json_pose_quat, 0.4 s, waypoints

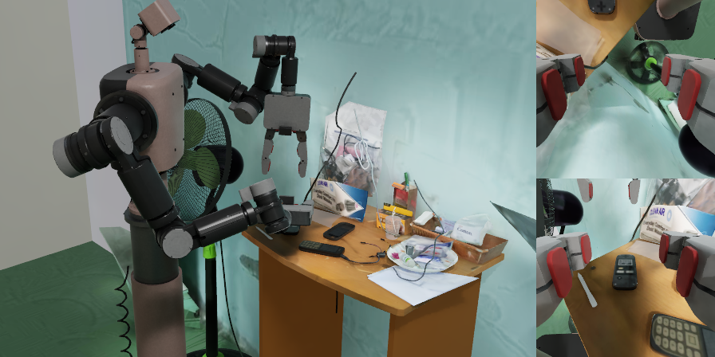R 408 66 108, 1 96 -26, 100 -2 -3, 95. L 370 280 136, -4 1 -100, -100 4 4, 105. Camera 530 -1713 842, -10 93 -34, 99 11 0
{"right": {"position": [0.408, 0.066, 0.108], "rotation": [0.434, -0.573, -0.550, -0.425], "gripper": 0.095}, "left": {"position": [0.370, 0.280, 0.136], "rotation": [0.010, 0.694, -0.720, -0.019], "gripper": 0.105}}

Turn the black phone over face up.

{"right": {"position": [0.407, 0.075, 0.083], "rotation": [0.435, -0.572, -0.551, -0.424], "gripper": 0.092}, "left": {"position": [0.369, 0.281, 0.135], "rotation": [0.010, 0.694, -0.720, -0.024], "gripper": 0.106}}
